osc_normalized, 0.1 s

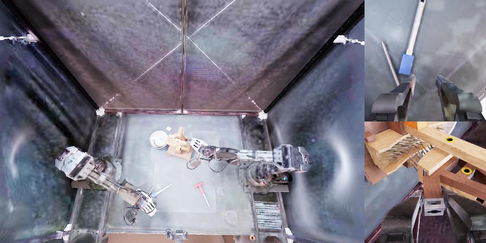R 166 -54 176, 49 56 -66, 19 68 71, 22. L -155 152 48, -4 -23 -97, -66 -72 20, 31. Camera -165 3 1142, 42 -1 -91, 1 -100 1

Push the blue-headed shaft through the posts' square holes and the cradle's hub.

[0.000, 0.000, 0.000, 0.000, 0.000, 0.000, 0.70, 0.021, 0.013, 0.006, 0.018, -0.048, -0.063, 0.00]
